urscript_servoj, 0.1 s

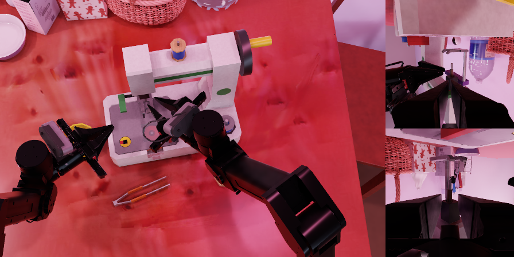R joints 33 113 57 44 -12 -3, 423 30 144, 66 72 -21, -73 68 0, 23. L joints -9 102 29 63 43 6, 373 134 126, 61 -78 -13, 78 62 -1, 4. Camera -13 -43 1106, 36 -1 -93, -3 -100 0
servoj([0.5777, 1.9694, 0.9901, 0.7662, -0.2130, -0.0527]) # right
rq_move(190) # right
servoj([-0.1486, 1.7811, 0.5025, 1.1069, 0.7546, 0.1013]) # left
rq_move(243) # left

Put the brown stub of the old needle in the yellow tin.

rq_move(185) # right
servoj([-0.1567, 1.8829, 0.5474, 1.3386, 0.7433, -0.0006]) # left
rq_move(244) # left
